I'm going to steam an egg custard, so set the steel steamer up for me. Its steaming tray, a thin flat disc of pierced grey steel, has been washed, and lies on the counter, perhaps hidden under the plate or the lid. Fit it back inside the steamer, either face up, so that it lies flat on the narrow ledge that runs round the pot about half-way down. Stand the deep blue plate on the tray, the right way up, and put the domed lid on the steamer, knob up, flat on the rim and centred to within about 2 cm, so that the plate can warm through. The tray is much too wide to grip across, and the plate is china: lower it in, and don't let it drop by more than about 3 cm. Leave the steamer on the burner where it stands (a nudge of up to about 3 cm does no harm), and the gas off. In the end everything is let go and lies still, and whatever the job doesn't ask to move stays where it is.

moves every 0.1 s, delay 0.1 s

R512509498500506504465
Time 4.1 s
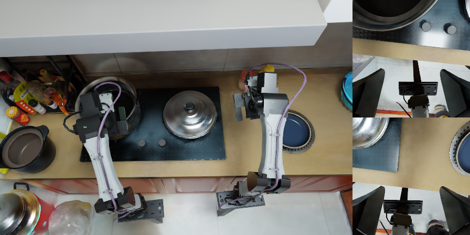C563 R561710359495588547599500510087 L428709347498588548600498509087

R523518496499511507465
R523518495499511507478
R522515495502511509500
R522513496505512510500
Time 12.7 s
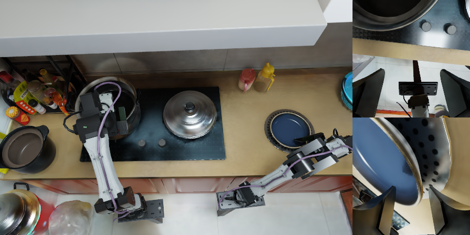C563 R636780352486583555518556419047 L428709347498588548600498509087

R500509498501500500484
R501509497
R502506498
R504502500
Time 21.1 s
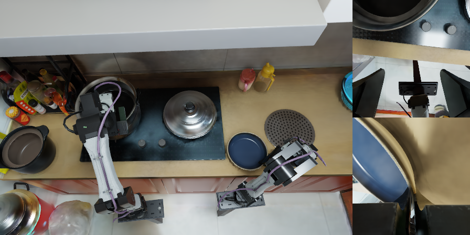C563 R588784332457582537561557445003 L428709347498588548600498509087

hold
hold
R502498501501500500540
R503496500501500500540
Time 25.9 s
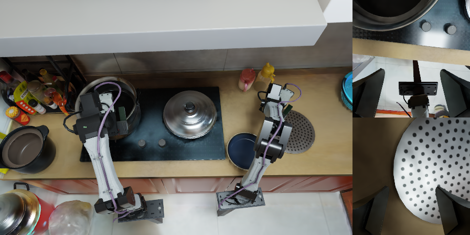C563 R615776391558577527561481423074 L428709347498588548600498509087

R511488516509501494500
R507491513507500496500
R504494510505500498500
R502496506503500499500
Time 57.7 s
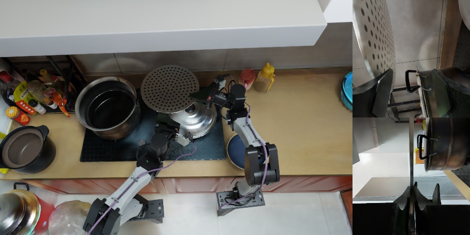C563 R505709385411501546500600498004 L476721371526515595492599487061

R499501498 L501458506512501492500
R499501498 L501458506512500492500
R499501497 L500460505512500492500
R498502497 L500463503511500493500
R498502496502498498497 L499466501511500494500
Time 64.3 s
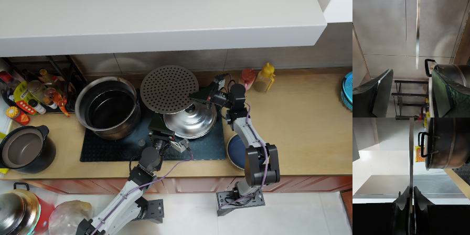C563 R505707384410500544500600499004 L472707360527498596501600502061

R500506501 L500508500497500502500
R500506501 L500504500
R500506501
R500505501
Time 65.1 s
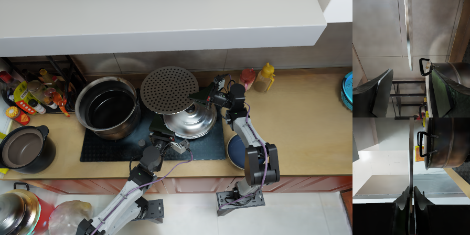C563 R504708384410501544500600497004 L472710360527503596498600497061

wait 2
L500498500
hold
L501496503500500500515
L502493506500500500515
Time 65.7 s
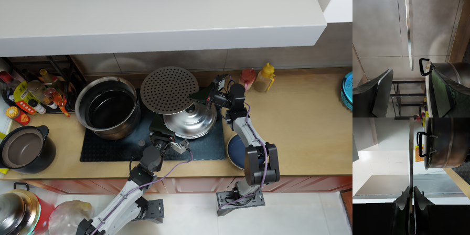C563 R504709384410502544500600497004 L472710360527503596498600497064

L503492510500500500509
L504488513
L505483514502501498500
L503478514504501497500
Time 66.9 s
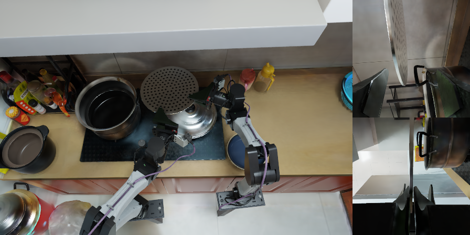C563 R504709384410502544500600497004 L474715368526509596495600492075

L505480512506501496500
L504479512506501496500
L503477511506501496500
L503476509506501496500
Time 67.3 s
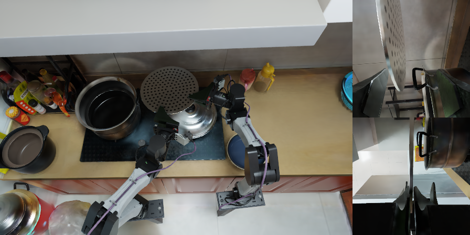C563 R504709384410502544500600497004 L475716370526509596495600492075

L503476507506502496500
L502477506506502496500
L502478505505502496500
L502478505505501497500
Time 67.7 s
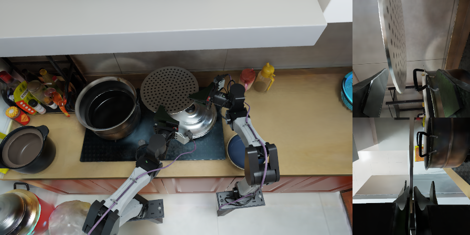C563 R504709384410502544500600497004 L475715371526508596495600493075

L503479505505501497500
L502482504504501497500
L501490503503501498500
L500496501
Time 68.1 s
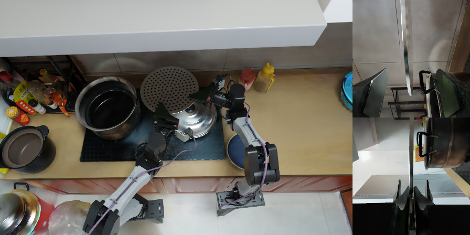C563 R504709384410502544500600497004 L476711372527504596498600497075

hold
hold
hold
hold
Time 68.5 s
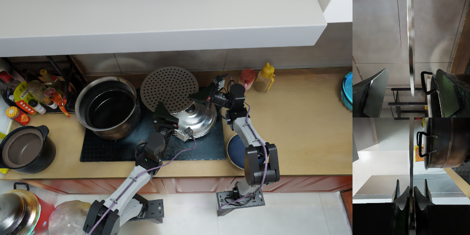C563 R504709384410502544500600497004 L476710372528503596499600498075

L500501500500500500460
L500501500500500500460
L500501500500500500460
L500501500499500500463
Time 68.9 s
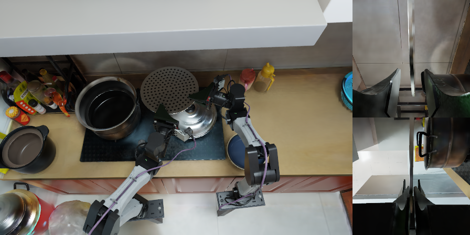C563 R504709384410502544500600497004 L476710373528502596499600498033

L500501500499500501470
L500501500499500501491
hold
hold
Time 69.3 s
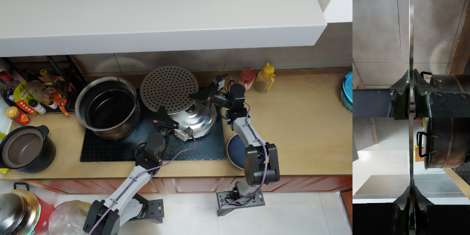C563 R504709384410501544500600498004 L476710373528502596500600498004

hold
hold
hold
hold
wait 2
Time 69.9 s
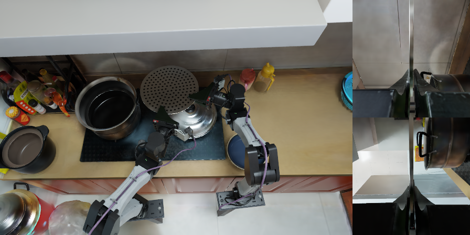C563 R504709384410501544500600497004 L476710373528503596500600497004

hold
R500500500500500500540
R500500500500500500540
R500500500500500500540
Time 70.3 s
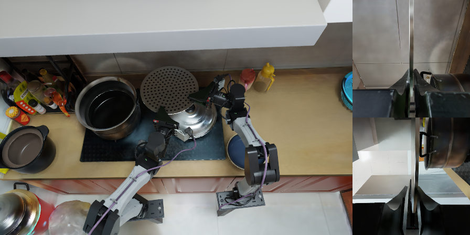C563 R505709384410501544500600498027 L476711373528505596497600495004

R500501500499500500540 L500492500504499496497
R500501500499500500540 L500491500504499496497
R500501500499500500522 L500489500505499495497
L499488499505499495497
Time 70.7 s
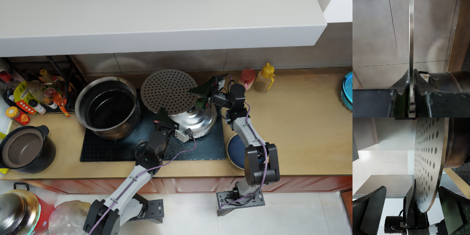C563 R505708384410501544500600498084 L476713373528508596494600493004

L499489499505499495497
L499490499504500496497
L499493499503500497497
L499498499
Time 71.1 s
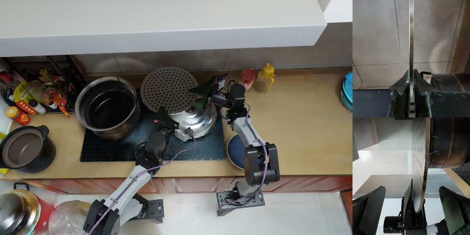C563 R505708384410501544500600498086 L476711373528504596496600497004

L500500499
R508501496 L499502499
R515501493 L499503499
R528501486 L499504499
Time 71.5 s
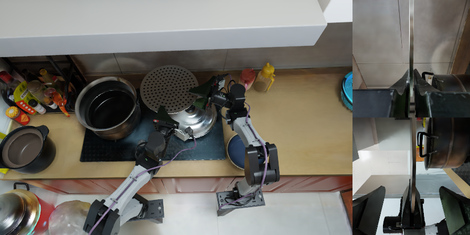C563 R505709385410501545500600498086 L476710373528502596498600498004

R535499478 L500503499
R530495476
R531492479501500500500 L499485499
R534495484499503500500 L497471499
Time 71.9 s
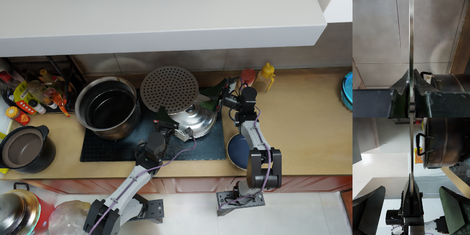C563 R517709382412501548500600497086 L476711373528503596498600497004

R527498488498503500500 L498469499
R530500496496507501500 L494455498501498499497
R530500502495510501500 L490450496501497499497
R530501504495511501500 L489455496
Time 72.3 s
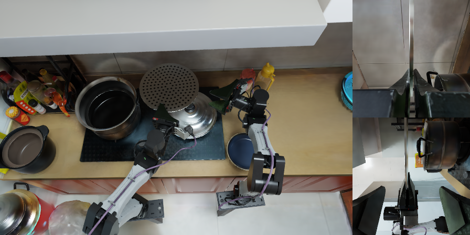C563 R527708382416501554500600498086 L476704373528503596498600497004

R535500507495514501500 L482458494499496500497
R537500508494516501500 L476463493498494501497
R533500508494516501500 L476470493497494502497
R537500509495518502500 L470474492495491502497
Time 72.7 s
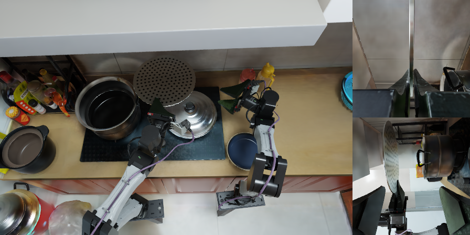C563 R538709385424503564498600494086 L472691372525501597500600499004

R539499510495519501500 L463477492493489502497
R537499508495518501500 L463482492492488502497
R539500507495518501500 L457487492491486502497
R540498506495519501500 L455493491489485502497
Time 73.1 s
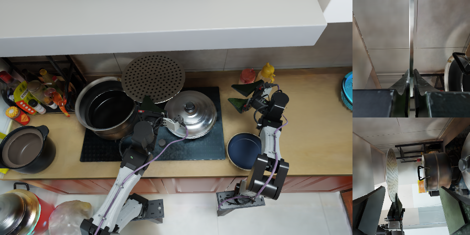C563 R550709388436505576496599490086 L463685371516505599499600495004

R537497505496518501500 L458496492489486502497
R540496503496519501500 L456499491487486502497
R542496502497519501500 L455502492486486501497
R539495501497517500500 L459503493487487501497
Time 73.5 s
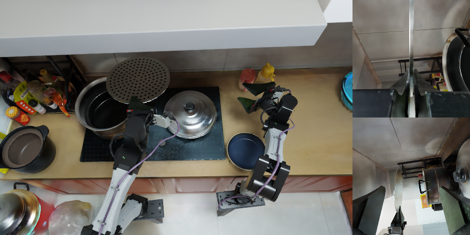C563 R562711390450508586493599486086 L450684369502514599500599486004

R540496500497518500500 L461508495485488501497
R542495498496519501500 L463514498483490500497
R539493497497518500500 L466516499484491500497
R542492495497519500500 L471517498485493499497
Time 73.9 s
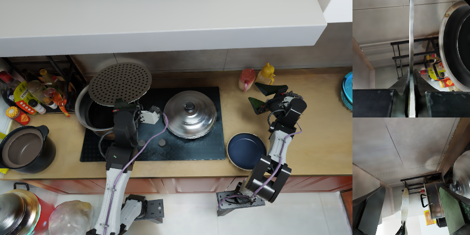C563 R575713390466512593488598483086 L436684368487524596503597476004

R542491494498519499500 L478516498486495499497
R540490494498517499500 L481512499488497499497
R542490491498518499500 L489507499491498499497
R542489489498518499500 L496504499493500499497
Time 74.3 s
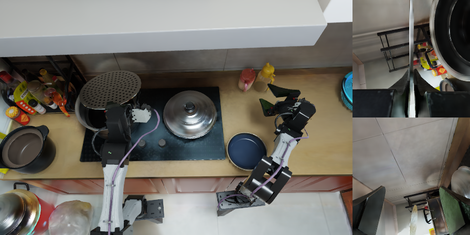C563 R588714389482516597484597481086 L427688367479534592507594467004

R540490489498518499500 L501501499495501499497
R540490486498518499500 L501499499496501500497
R541489484498518499500 L500499499497501500497
R539488484498517499500 L500499499497501500497
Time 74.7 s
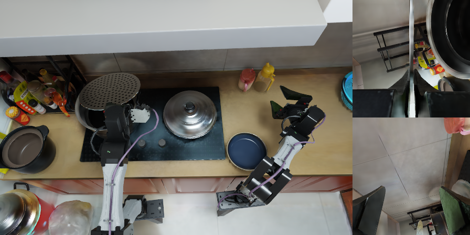C563 R600716386499520598480596480086 L427689367480537591507593464004

R539488482497518499500
R539489480497519499500
R536490480497518499500 L499502500
R537491477497518499500
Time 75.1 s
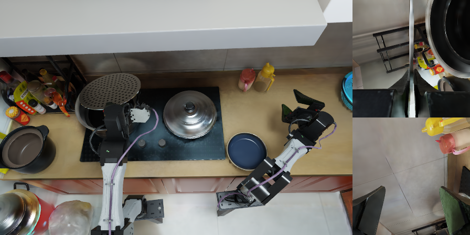C563 R613717380516524596475595480086 L427688367481538590507592462004

R536490476497518499500
R534489476498517499500
R524487482499512498500 L500498500
R519486485499510498500 L500498500
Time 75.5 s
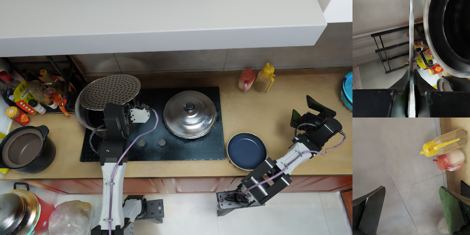C563 R624718374531529591470593480086 L427689367481539590507592461004

R516486486499509497500
R516486485499509497500
R514486486499509497500
R512486488500508497500
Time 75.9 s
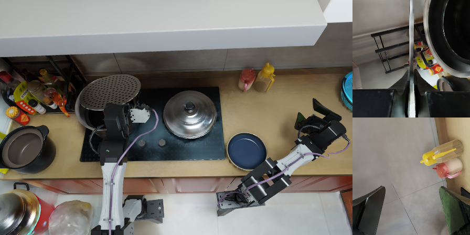C563 R629719370537531587467592481086 L427689367481539590507592461004

R510484489500507497500
R510484490500506497500
R509485490500506497500
R509484490500506497500
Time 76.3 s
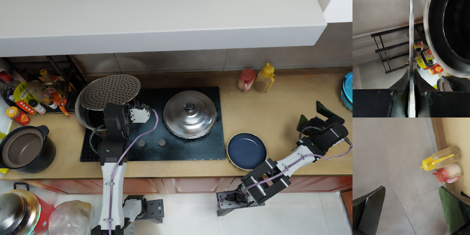C563 R632720368542533585466592481086 L427689367481539590507592461004

R508484492501505497500
R505484493501504497500
R503483495501503496500
R502483496501502496500
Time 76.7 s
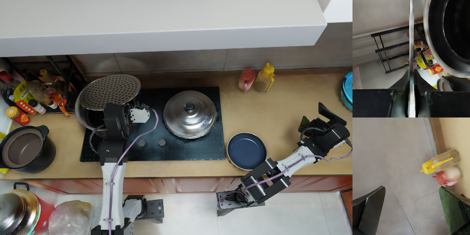C563 R633720367544534583465592481086 L427689367481539590507592461004

R502483496501502496500
R502483497501502496500
R502484497501502496500
R501490498
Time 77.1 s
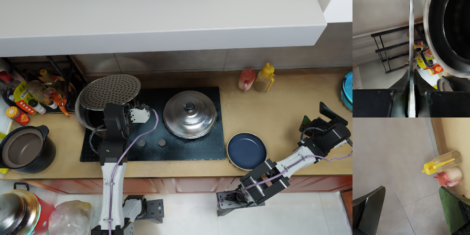C563 R634717366545532583467593482086 L427689367481539590507592461004

R501497499
R501502500
R501503500
R501502500
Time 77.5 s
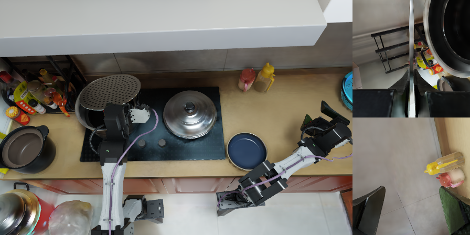C563 R634715366547531583468593483086 L427689367481539590507592461004

hold
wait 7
L487500502499501500497
L473501505498502500497
L463503507498503500497
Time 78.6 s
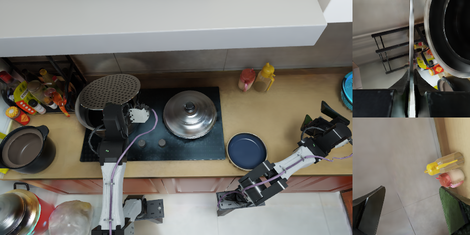C563 R634715366547531583468593483086 L425689367481539590508592462004

L463508511497505500497
L475521515496509499497
L484530518495510498497
L496539518496510498497
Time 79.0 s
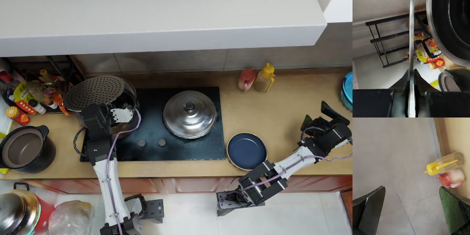C563 R634715366547531583468593483086 L410690367478540589508592461004

L503551517496508498497
L506560516495506498497
L505558513496504498497
L504550511499503499497
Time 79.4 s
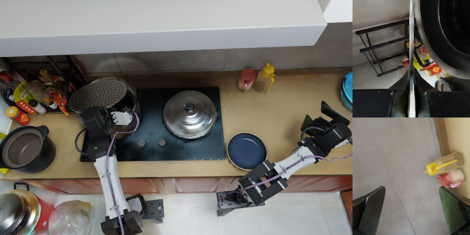C563 R634715366547531583468593483086 L408703371483544588508590457004

L504543511
L505529509502502500497
L505525508503502500497
L504524508503502500497
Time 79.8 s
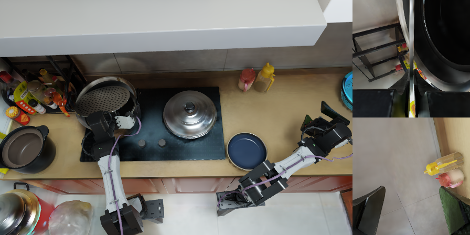C563 R634716366547531582468593483086 L408715373484544588507590456004

L504529507
L503525504
L503523502501500499497
L503523502
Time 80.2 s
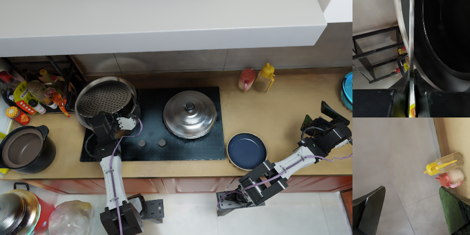C563 R634716366547531582468593483086 L409719375485541590506591459004

L502524501501500499497
L502522500
L502520499501500499497
L502519498502500499497
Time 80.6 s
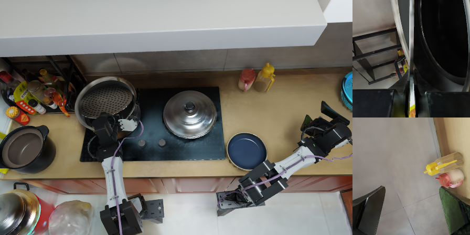C563 R634716366547531582468593483086 L409723375485539591505592461004

L502520497
L501517497502499499497
L501512497
L501509497
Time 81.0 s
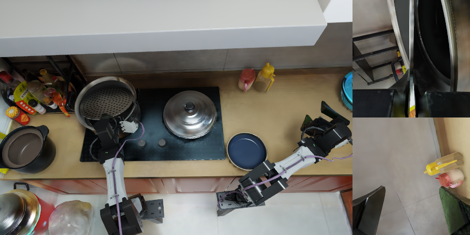C563 R634716366547531582468593483086 L409726375486538591505593463004

L501507497
L501507497
L501507497
L501506497
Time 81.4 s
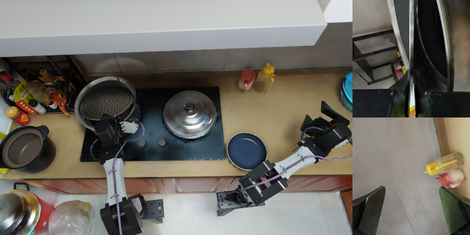C563 R634716366547531582468593483086 L409727375486537592505593463004

L501505497
L501503498
L501502499
L501501499
